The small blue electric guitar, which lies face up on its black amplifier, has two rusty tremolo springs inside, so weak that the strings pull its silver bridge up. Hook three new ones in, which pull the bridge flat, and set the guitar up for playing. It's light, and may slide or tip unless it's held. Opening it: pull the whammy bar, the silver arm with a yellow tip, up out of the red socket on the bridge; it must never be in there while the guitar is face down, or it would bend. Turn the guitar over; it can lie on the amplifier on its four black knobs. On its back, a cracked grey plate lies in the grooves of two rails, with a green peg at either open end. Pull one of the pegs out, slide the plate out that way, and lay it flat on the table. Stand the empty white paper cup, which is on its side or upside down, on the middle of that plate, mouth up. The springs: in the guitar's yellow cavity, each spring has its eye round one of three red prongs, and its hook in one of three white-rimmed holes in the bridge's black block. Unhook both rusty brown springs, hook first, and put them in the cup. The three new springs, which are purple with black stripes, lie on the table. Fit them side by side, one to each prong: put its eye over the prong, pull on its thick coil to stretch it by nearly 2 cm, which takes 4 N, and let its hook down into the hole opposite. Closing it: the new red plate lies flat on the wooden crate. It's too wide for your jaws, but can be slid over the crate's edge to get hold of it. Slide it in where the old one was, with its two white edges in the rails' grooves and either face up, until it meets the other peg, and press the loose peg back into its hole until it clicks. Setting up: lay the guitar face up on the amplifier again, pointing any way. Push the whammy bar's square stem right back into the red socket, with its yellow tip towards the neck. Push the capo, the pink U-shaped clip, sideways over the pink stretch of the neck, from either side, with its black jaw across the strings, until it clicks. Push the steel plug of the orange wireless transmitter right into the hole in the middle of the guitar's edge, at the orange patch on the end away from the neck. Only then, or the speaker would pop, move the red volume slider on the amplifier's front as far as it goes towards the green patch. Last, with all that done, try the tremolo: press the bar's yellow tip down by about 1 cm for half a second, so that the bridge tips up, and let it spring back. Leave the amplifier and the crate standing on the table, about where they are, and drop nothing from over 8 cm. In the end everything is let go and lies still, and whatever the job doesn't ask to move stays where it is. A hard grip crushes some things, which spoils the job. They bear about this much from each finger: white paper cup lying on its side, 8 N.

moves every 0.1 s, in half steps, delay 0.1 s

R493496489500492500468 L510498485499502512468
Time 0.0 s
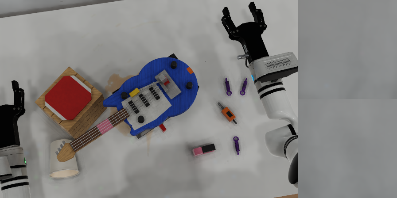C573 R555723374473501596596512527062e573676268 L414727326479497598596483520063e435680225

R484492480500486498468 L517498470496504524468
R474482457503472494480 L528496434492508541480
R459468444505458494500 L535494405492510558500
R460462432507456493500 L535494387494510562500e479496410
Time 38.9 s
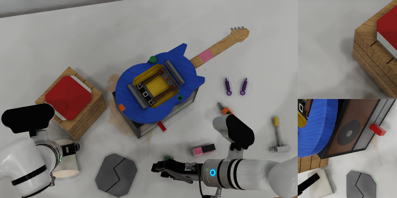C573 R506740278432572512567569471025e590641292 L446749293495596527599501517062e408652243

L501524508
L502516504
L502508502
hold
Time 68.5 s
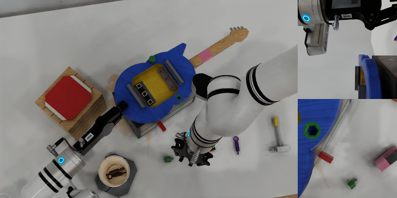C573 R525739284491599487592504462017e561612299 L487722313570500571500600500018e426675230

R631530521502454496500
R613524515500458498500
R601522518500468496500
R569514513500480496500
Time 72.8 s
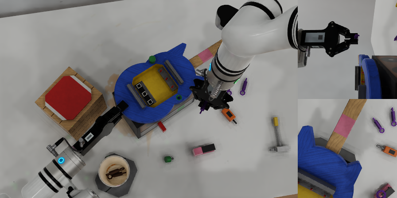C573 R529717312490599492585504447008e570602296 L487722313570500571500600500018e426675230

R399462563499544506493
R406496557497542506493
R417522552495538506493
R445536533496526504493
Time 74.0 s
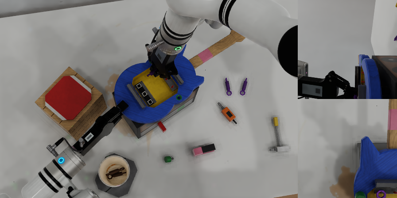C573 R504719330483598496554506416008e551615298 L487722313570500571500600500018e426675230

hold
R498504496
R498508498
R498510498
R500512500
R500510500
R500510500
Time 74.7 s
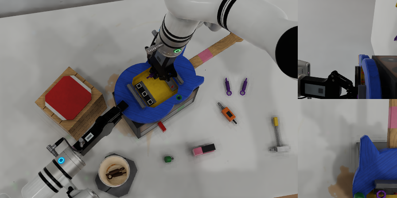C573 R504720330483598495554506416008e550616298 L487722313570500571500600500018e426675230

R498508500
R496506498
R492502497502498498493
R490502495504498496493
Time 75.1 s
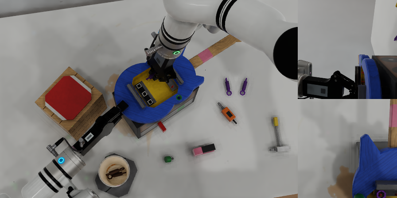C573 R504722329483598496554506416008e550616298 L487722313570500571500600500018e426675230

R483498490
R483496490502498498493
R479496486
R477498486502500498493
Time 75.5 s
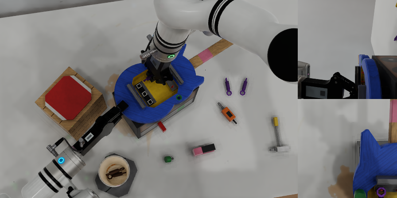C573 R502722329485599498554506416008e548615297 L487722313570500571500600500018e426675230

R481498486
R481496486
R487498491
R491498493
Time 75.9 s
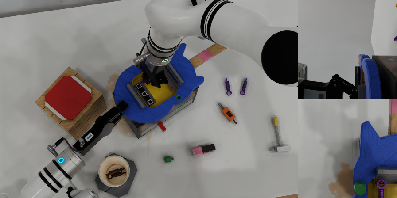C573 R500722327486599499554507416008e546614296 L487722313570500571500600500018e426675230

R493498493
R493498493
R493498493
R493498493
R494498495
R494498495
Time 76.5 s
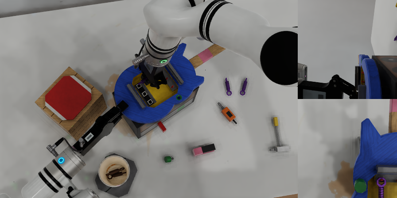C573 R499722327486599499555507416008e545614296 L487722313570500571500600500018e426675230

R496498498
hold
hold
hold
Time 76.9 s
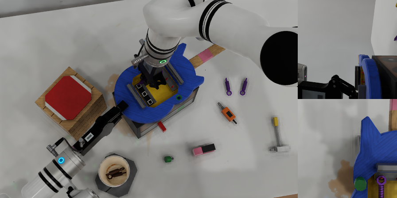C573 R499722326486599499554507416008e545614296 L487722313570500571500600500018e426675230

R500502500503498494493
R502502500505498490493
R502504500507498489493
R504506502507498487493
R502506500507498491493
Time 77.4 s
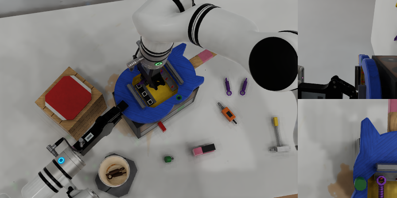C573 R499722327492600502555506417008e541614295 L487722313570500571500600500018e426675230

R504504502505500492493
R506504503505500494493
R506504505505500492493
R506504503505498492493
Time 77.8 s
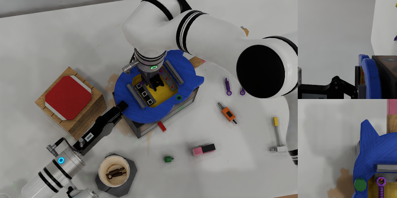C573 R500723327497600505555506417008e538614293 L487722313570500571500600500018e426675230

R506504503505498492493
R504502502
R504502502
R504502504
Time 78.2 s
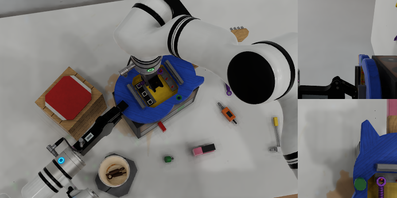C573 R500723327500600507556506418008e535614292 L487722313570500571500600500018e426675230

R504502504
R504502502
R504500502
R504500502
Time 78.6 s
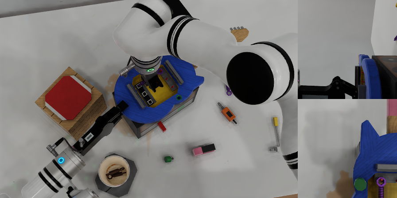C573 R500723327501600508556506418008e535614292 L487722313570500571500600500018e426675230

R504500502
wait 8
R500500500500500500514
R500500500500500500510
R500500500500500500507
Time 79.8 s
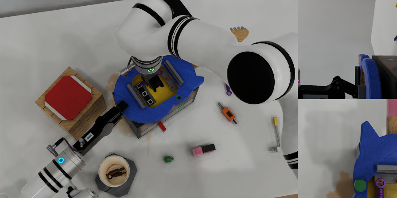C573 R500723327501600508556506418014e536614292 L487722313570500571500600500018e426675230

hold
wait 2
R500484502
R500468502
R520450506502524504500
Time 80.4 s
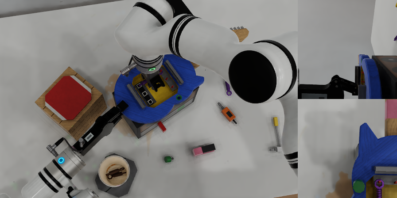C573 R501722327501600507556505418017e537612292 L487722313570500571500600500018e426675230

R541442508501548506500
R572446519503568508500
R588456523505584511500
R600476524505586511500
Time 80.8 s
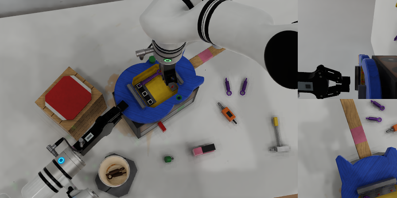C573 R512713328500600508517508402017e545601293 L487722313570500571500600500018e426675230

R598490526503586512500
R599514520503586514500
R601534518503586512500
R583562510501580512500
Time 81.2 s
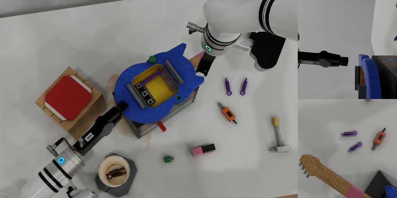C573 R534713333499599511453509412017e557595293 L487722313570500571500600500018e426675230

R569584511501578512500
R553604511499574510500
R542612518499570508500
R528600523499558508500
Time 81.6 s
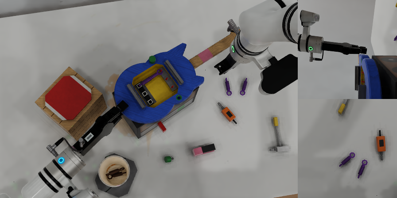C573 R548730337498599514412504454017e561604297 L487722313570500571500600500018e426675230

R522590522497550506500
R511560515498534504500
R504538502498516502500e514542503
R500516500500506502500e516520502
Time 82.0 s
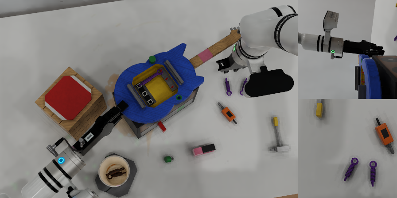C573 R552745342498599514401500484017e561619300 L487722313570500571500600500018e426675230

R504506500
R500502502
hold
hold
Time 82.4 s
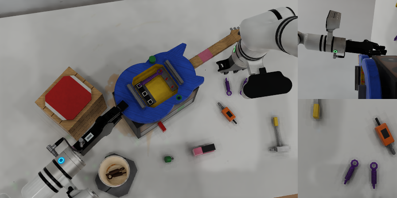C573 R552746342498599514401500485017e563621300 L487722313570500571500600500018e426675230

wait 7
R501512490
R502524480
R508542463
R508550457
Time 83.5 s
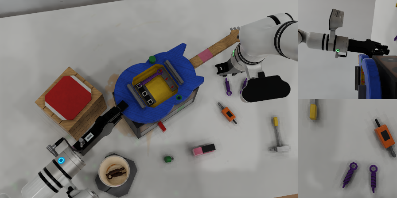C573 R552749340497599515401500485017e563623300 L487722313570500571500600500018e426675230

R507548467
R504542482
R502528496
R500518496
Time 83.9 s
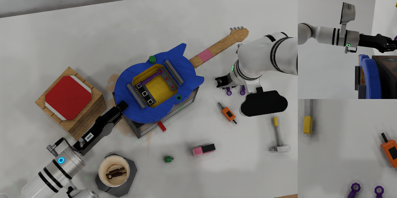C573 R553758335498599514401500485017e562628299 L487722313570500571500600500018e426675230

R500508498
R502504496
hold
hold
